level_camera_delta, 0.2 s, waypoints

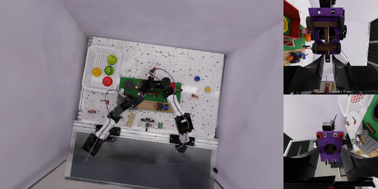R -13 1223 79, -100 6 -1, 6 99 -8, 62. L -8 1218 16, 78 2 62, -5 -99 9, 25. Camera 1429, -1 100 4, 100 1 0

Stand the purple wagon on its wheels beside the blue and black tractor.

R500497500501500501489 L487505490500499500504
